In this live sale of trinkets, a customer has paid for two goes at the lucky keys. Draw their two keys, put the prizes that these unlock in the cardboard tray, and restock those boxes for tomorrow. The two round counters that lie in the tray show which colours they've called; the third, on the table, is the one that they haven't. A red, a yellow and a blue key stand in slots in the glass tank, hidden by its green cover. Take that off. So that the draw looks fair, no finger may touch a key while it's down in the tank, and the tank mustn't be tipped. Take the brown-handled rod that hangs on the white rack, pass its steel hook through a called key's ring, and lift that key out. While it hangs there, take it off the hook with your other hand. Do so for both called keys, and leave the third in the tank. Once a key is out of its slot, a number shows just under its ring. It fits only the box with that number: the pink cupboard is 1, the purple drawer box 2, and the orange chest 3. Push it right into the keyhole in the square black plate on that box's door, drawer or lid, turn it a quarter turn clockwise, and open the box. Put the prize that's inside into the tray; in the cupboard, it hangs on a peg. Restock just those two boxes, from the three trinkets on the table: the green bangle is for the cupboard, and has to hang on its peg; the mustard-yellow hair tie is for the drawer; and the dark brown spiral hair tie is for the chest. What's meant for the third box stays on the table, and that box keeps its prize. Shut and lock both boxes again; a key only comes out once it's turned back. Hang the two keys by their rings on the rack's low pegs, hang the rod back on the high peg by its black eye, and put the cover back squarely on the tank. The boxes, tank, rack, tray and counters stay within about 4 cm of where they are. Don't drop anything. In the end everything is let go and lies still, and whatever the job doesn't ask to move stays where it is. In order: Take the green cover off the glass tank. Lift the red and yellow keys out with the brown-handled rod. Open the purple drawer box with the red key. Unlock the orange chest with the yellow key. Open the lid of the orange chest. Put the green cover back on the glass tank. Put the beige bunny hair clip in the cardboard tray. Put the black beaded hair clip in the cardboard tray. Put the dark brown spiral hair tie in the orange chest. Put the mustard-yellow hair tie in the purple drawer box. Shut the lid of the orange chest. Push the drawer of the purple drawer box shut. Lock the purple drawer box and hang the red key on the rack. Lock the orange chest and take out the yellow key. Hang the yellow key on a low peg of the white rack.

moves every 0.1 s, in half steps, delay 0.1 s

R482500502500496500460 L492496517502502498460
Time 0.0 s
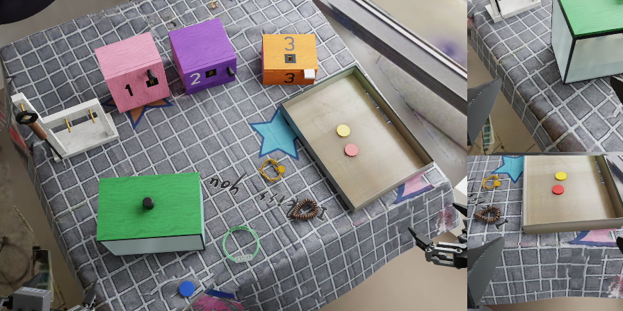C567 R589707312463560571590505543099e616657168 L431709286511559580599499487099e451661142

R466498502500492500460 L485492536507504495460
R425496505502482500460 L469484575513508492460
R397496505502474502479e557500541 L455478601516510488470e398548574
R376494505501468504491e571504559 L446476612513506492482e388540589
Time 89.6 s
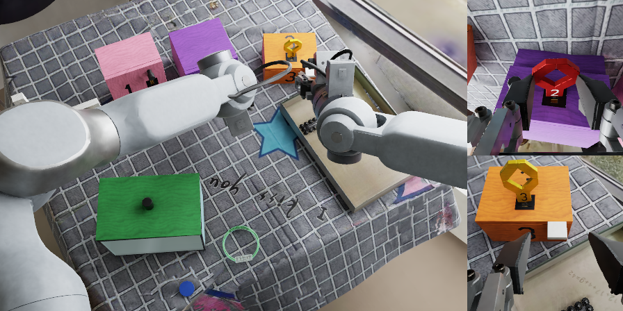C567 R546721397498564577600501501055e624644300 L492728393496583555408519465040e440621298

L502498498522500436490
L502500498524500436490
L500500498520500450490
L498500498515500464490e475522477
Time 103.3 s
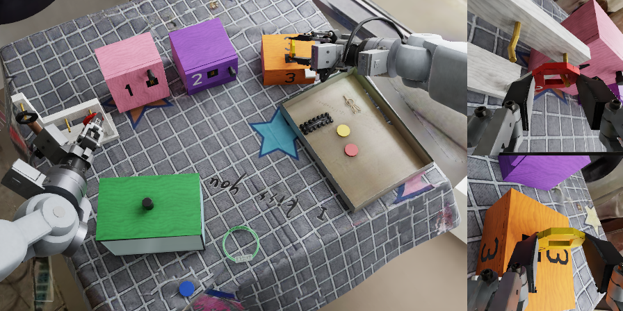C567 R533722413426549547500430572040e609625314 L431713365504547588565432533040e387621244

R507504505
R505504505
R505504505
R505504505
R506504503
R504502502 L500500500500500500514
R502502500502500498490 L500500500500500500511
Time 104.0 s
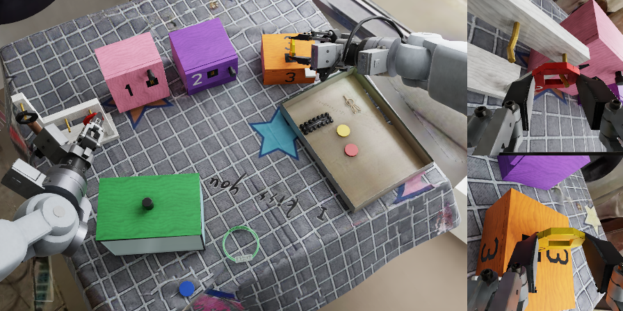C567 R533722414426549547500430572040e609625314 L432713365504547588565432533041e387621244

R502500498504498500490 L500500500500500500507
R500500498
R500496498 L500498496
R500492500e519508490 L501496492
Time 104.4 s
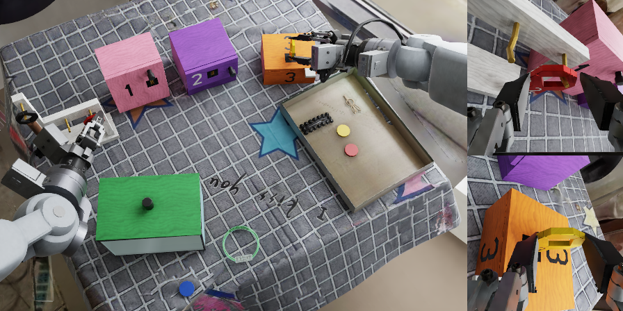C567 R533722413426548548500429571040e609625313 L432713365504546588565432533050e387621243

R500488500e521508491 L499494488
R500488500 L499498490
R500490500 L499498490
R500488500 L499496488
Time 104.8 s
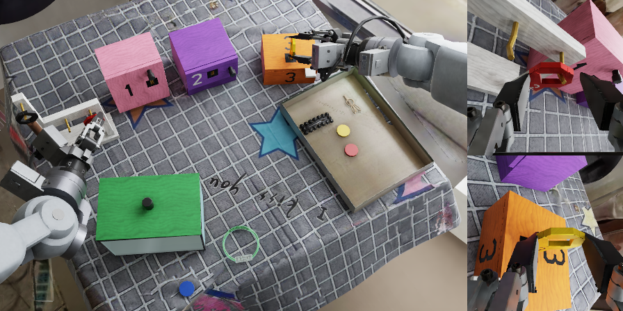C567 R534720413426548548500429571040e612626312 L432712363504546589565432533050e387620242

R500486500 L498494488
R500488500 L499496490
R500488500e515506492 L499496490
R500488500e517508490 L499496488
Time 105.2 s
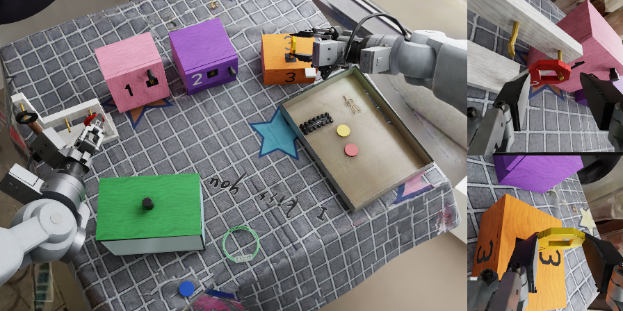C567 R533718413426548547499429571040e613625312 L432711361504546589565432533050e386620240

R500488502 L499496488
R500490500 L499496488
R498488500 L499496488
R500484502 L499496488
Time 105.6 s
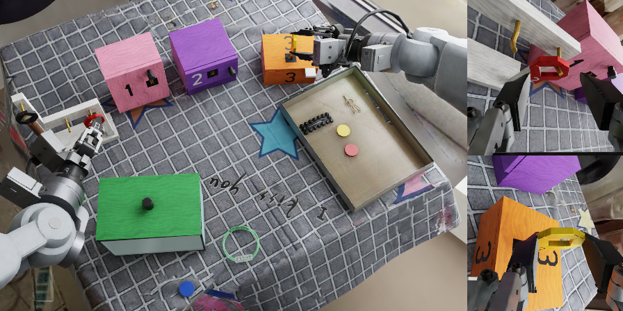C567 R534716413426548547500429571040e615625311 L432710359504546589565432533050e385619238

R498484502 L499496488
R498488502e511506493 L499498492
R498492502e509508495 L499498496
R500496500
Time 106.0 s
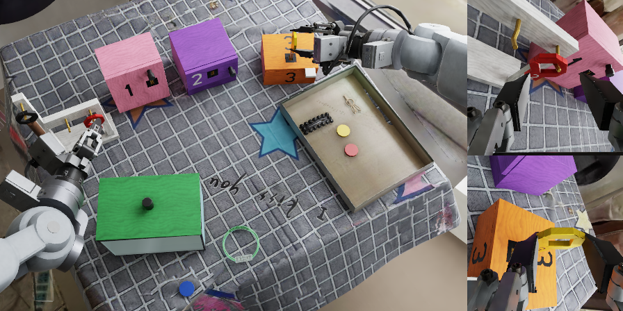C567 R534714413426548547499429571040e616625310 L432709358504546589565432533050e385619237

hold
L499502496
L499502496
hold
hold
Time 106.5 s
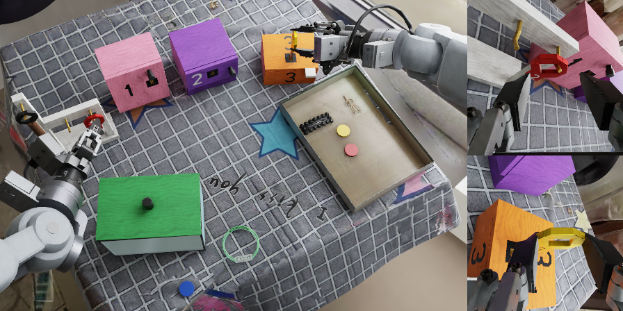C567 R534714413426548548500429571040e617625310 L432709358504546588565432533050e385619237

hold
R491490489504494500490 L519494494503510504511
R485478478506490499490 L535488490507520509511
R463476443514478500490 L571476479512538518508
R442478412522468499490 L600464470515554524500
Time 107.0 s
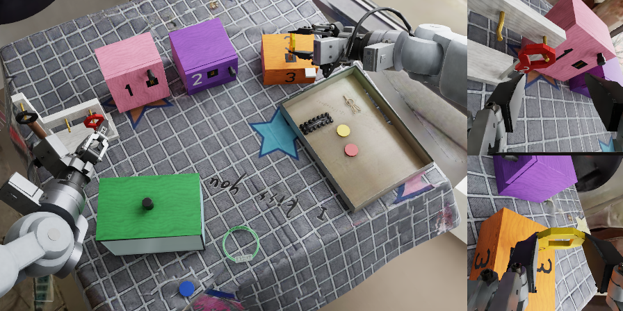C567 R530710408422545544494424565040e619624309 L440706355514542589575437518060e385617235

R433490391522464499490e531508480 L615462466517560526500
R431484393524462501490e531516480 L613460466519562527500
R432480399524464503490 L613468464517562526500e500490500
R430482397522464501490 L613470466519562529500e504490515
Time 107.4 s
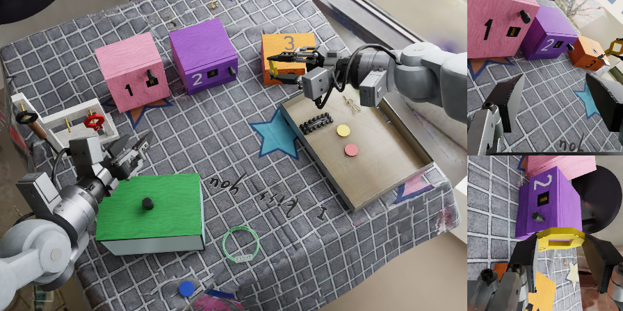C567 R517709387413540530477414546040e624624306 L464700347547538580585454472060e385614236

R432482395522464501490 L613482470519560527500
R434480397524464501490e507508493 L613496470519560527500
R436484397524464499490e505512495 L580510476514544520500
R434480399524464501490 L548510488508528513500
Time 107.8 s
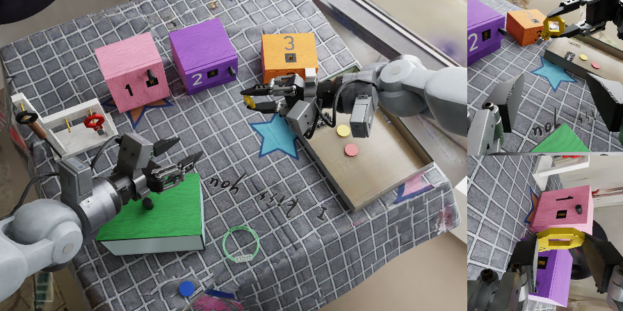C567 R506706367408537514467409525040e625624305 L484698341567539563573473438060e387612242

R434480401522464501490 L521506497503512506500
R435482403522464501490 L506500501
R452484432518474502490
R469488458510484501490
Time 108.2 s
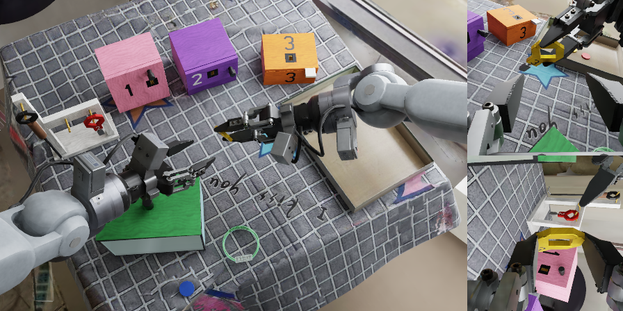C567 R494704348407536496464407501040e623624306 L488699339571540558569478431060e388611246

R486494482504494499490
R493494495
R498496502
R498498502
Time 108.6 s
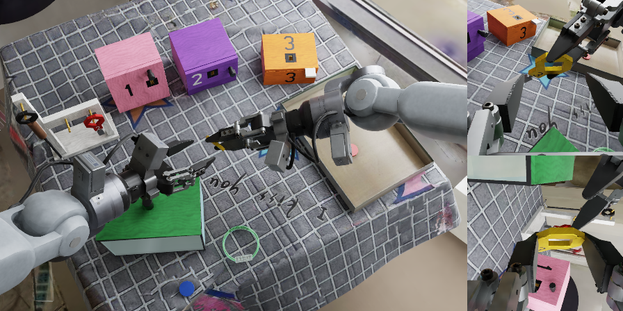C567 R491703344407537493463407496040e622624307 L488699340571540558569478431060e388611247

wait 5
L507504507500500500492
L514508514498500498492
L522510519498500498495
L523512523498500498500
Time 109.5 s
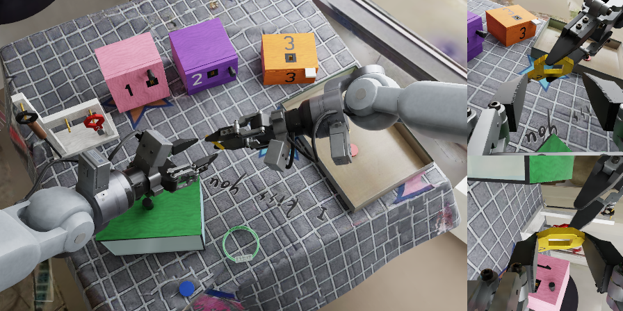C567 R491703344407537493463407496040e622624307 L490700342571540558569477431054e390611250

L524508521
L518508518498500498500
L511504511
L503502504
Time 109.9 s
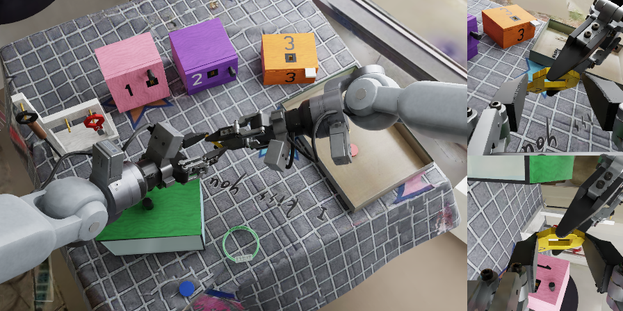C567 R491703344407537493463407496040e622624307 L495701346572540557569475432053e392612256

L500502498500500498477
L502500498500500498477
L500500498500500500485
L500500500500500500492
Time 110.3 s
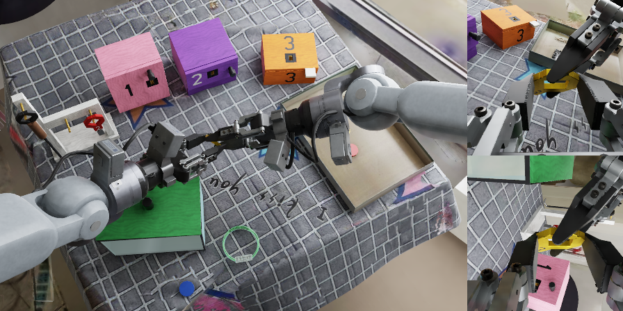C567 R491703344407537493463407496040e622624307 L495701346572540557568475431040e392613256

L500500500500500500492
L500500500500500500492
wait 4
R500500500500500500518
R500500500500500500518
R500500500500500500513
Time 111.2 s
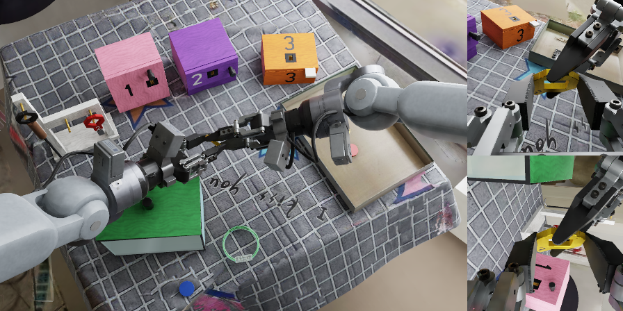C567 R491703344407537493463407496047e622624307 L495701346572540557568475431040e392613256

hold
hold
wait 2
R520492502
R538484503
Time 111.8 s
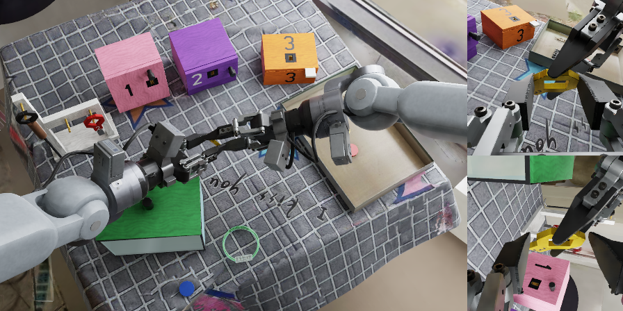C567 R492702344407537493464407496055e624623305 L495701346572540557568475431040e392613255

R568484500494510501515 L487496492500498498490
R586486491486516500515 L473490487
R605502467466536498510 L434494500490474487490
R609508449452554500500 L399496520483452474490
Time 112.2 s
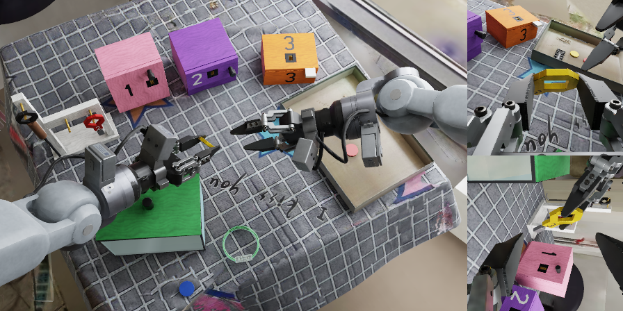C567 R509699344407536504465407514070e637620293 L487700346568538562573470438040e390614249

R612518427446558499500 L382504522482446470490
R608516425446560499500 L385506520482446468490
R608510429445560501500e579496338 L383508518482444470490
R608512429445558501500e561494334 L384512512482446470490
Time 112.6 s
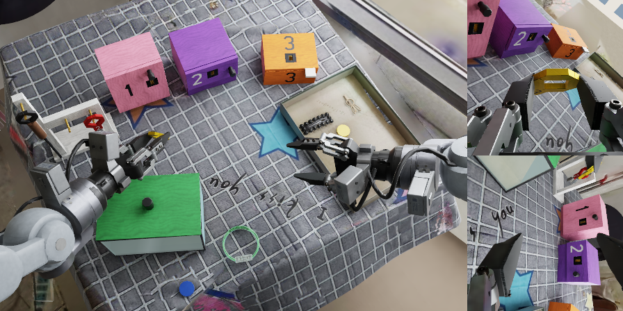C567 R530703333413542527479421557070e654617270 L465701350549535580581448473040e385617237

R607508435447558502500 L384512508484448470490
R604508438450558500500 L381518503483448472490
R574506453464542500500 L385518500483450474490
R544502467478526501500 L387518500485452474490
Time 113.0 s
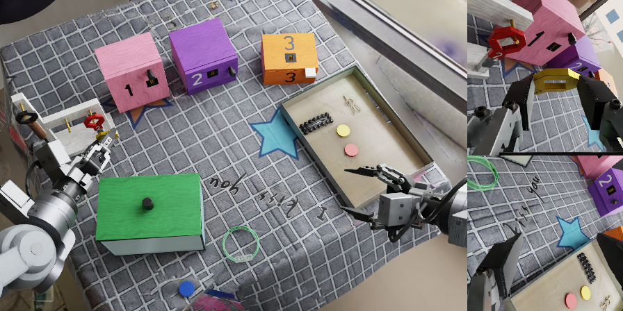C567 R553705321428556542509448585070e662614239 L439705352523539589570430512040e383619228

R522502485488514501500 L419512500490466481490
R509502495 L445508501493478489490
L476502501497490494490
L492498501
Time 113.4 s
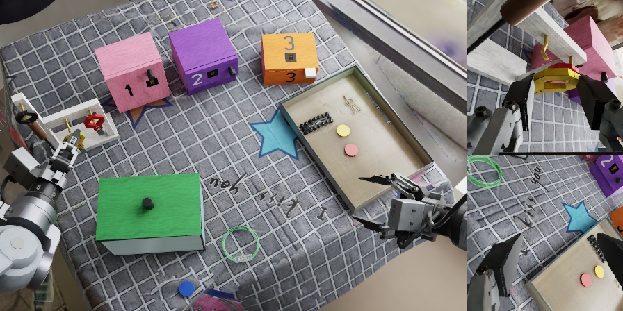C567 R557705318432559544517455587070e662613231 L424707352508543590556424532040e383620223

hold
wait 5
L495504509502502502490
L492508517501504504490
L491514523499504506490
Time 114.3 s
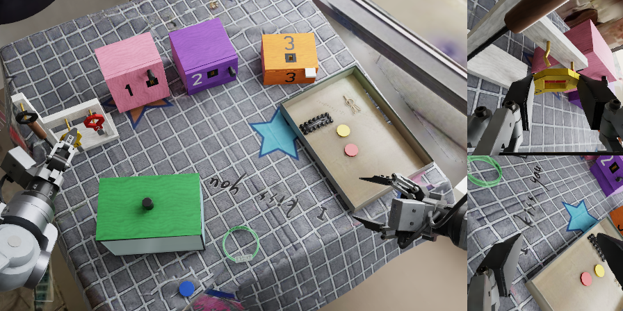C567 R557705318432559544517455587070e662613231 L423708353508543590556423531040e383620224

L491514525499504506490
L491510523
L489510521
L492510519
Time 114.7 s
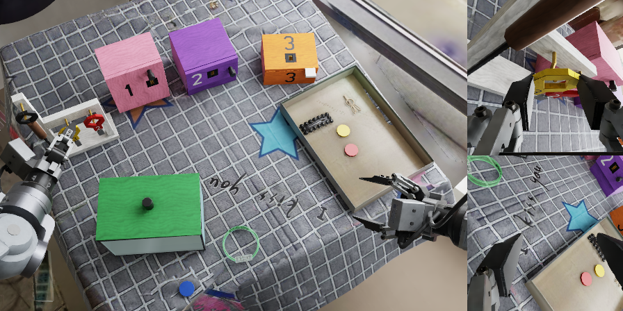C567 R557706318432559544517455587070e662613231 L421710358509543590559425530040e383620229

L494510517
L497512510
L501514504
L502510502e502496514
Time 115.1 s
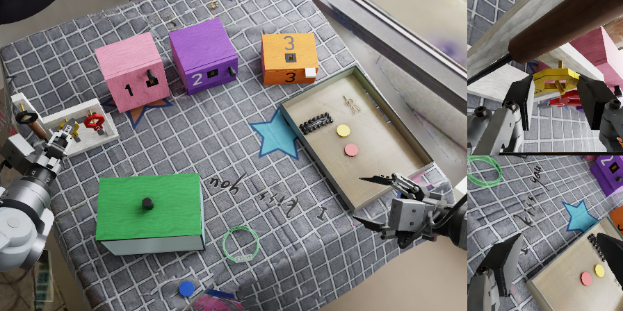C567 R557706318432559544517455587070e662613231 L419712360509543590559425530040e384621232

L502504502e502494512
hold
hold
hold
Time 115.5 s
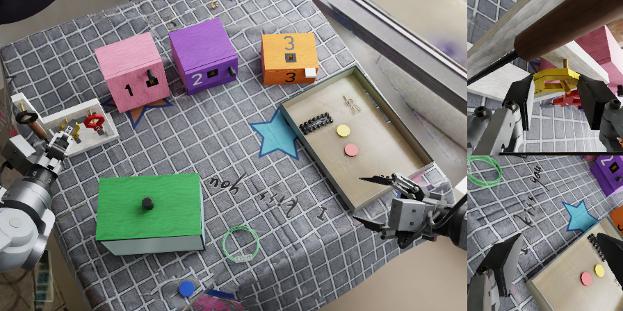C567 R557706318432559544517455587070e662613231 L420713360509543590559425530040e384620233

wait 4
L500500500500500500514
L500500500500500500511
L500500500500500500507
hold
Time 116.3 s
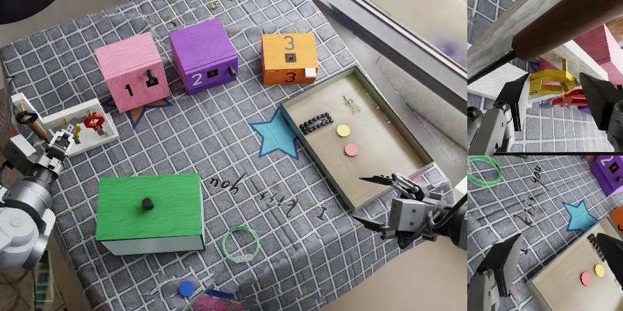C567 R557706318432559544517455587070e662613231 L420713360509543590559425530049e384620233

hold
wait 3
L500492484
L500484468
L505474442
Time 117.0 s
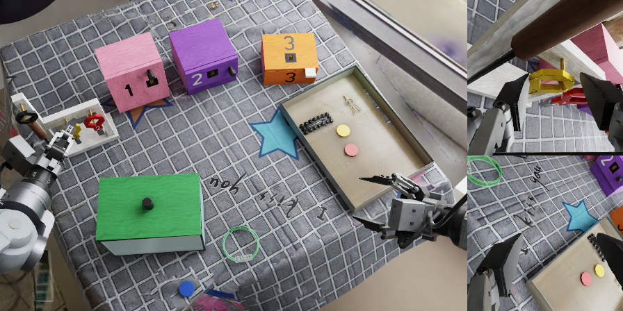C567 R557706318432559544517455587070e662613231 L419711358508543590560425530049e384620228

L514466423
L524458404
L531452393
L530462417
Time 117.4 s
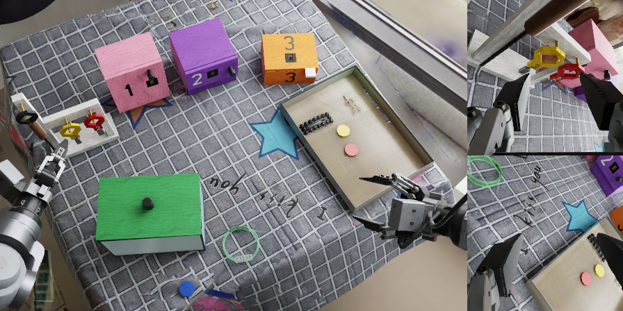C567 R557706318432559544517455587070e662613231 L420704342508543590560426531049e383619211

L527474445
L513486475
L505492493
L502494500
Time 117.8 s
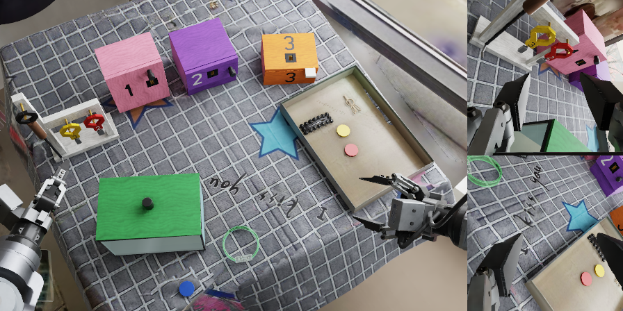C567 R557706318432559544517455587070e662613231 L424700332509543590559425530049e385620196

hold
hold
hold
hold
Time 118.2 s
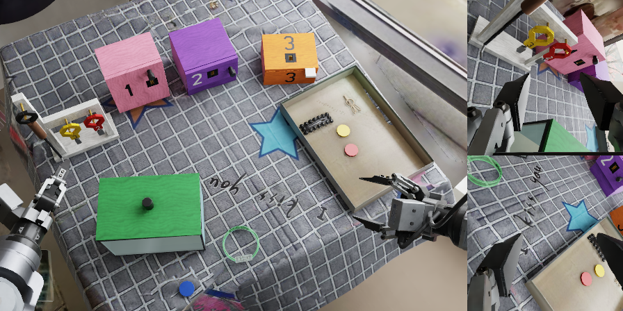C567 R557706318432559544517455587070e662613231 L424700332509543590559425530049e385620196

hold
hold
hold
hold
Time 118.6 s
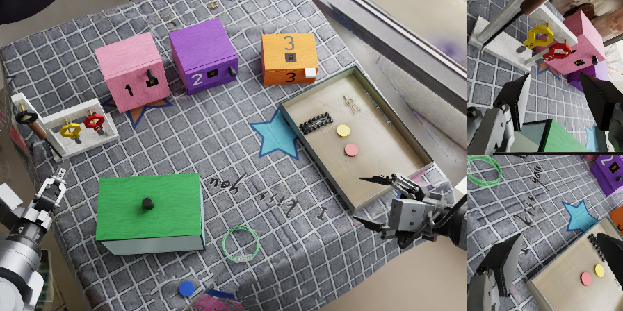C567 R557706318432559544517455587070e662613231 L424700332509543590559425530049e385620196

hold
hold
hold
hold
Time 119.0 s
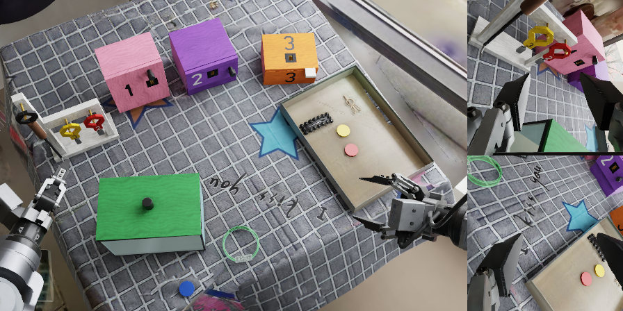C567 R557706318432559544517455587070e662613231 L424700332509543590559425530049e385620196

done
